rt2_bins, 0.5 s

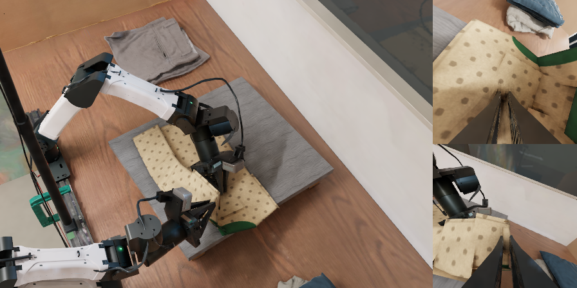R 290 -227 223, 97 22 -4, 23 -91 34, 11. L 375 -129 99, -1 -70 -71, -86 -35 36, 12. Camera 26 -756 1221, 29 54 -79, 88 -47 0

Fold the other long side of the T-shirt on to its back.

0 140 128 132 125 176 127 255 166 158 168 165 80 86 147
